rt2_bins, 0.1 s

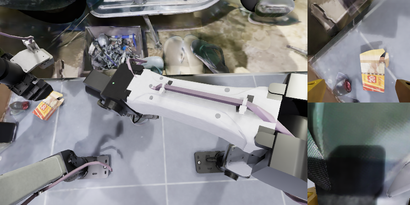R 184 37 235, 14 -8 -99, -11 -99 6, 74. L 268 362 294, 22 10 -97, -61 -77 -22, 78. Camera 55 5 719, 30 -3 -95, -4 -100 2

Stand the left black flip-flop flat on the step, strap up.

0 117 131 125 128 125 131 164 128 128 128 128 128 128 43
